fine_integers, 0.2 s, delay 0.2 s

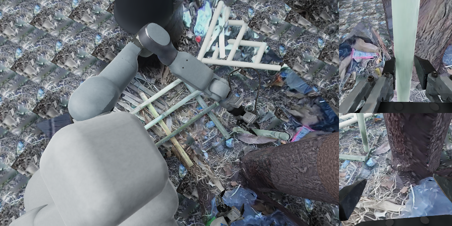R 297 -312 221, 79 24 -56, 28 -96 -3, 101. L 543 -129 286, 29 -85 -45, -96 -28 -9, 28. Camera 108 -55 1352, 13 21 -97, 84 -54 0
29707,-31224,22129,-26267,-3522,-13789,10140,54302,-12900,28602,17841,-14141,11827,2760

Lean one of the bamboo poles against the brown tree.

29707,-31224,22129,-26267,-3522,-13789,10140,54509,-13388,27358,17827,-14107,11867,0
